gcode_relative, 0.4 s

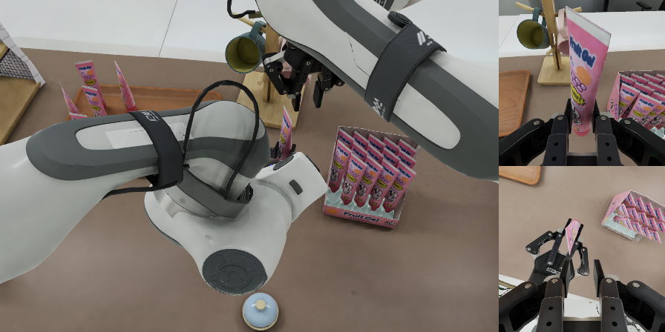R 463 -23 368, 1 1 -100, 31 -95 -1, 30. L 479 2 219, 87 -12 -49, -13 -99 1, 24. Camera 2 2 851, 57 7 -82, 12 -99 -1

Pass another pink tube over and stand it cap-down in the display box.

T1 G91 G1 X0.7 Y-0.8 Z-0.5 A-0.1 B-0.2 C0.3 S30.2
T2 G91 G1 X-9.1 Y-12.5 Z9.3 A0.2 B-0.3 C-2.0 S0.1
